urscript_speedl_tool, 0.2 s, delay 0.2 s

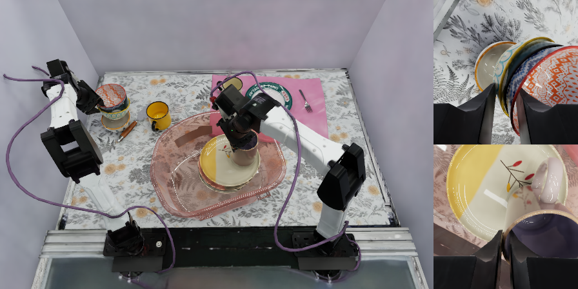R 40 777 454, -26 92 28, 82 5 56, 5. L -456 823 660, -3 85 53, 71 -36 60, 23. Camera 958, -2 86 51, 100 2 0

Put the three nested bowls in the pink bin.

speedl(in_tool([0.000, 0.000, 0.000, 0.00, 0.00, 0.00]), a=5) # right
rq_move(255) # right
speedl(in_tool([0.006, 0.007, -0.005, -0.02, 0.02, 0.01]), a=5) # left
rq_move(255) # left
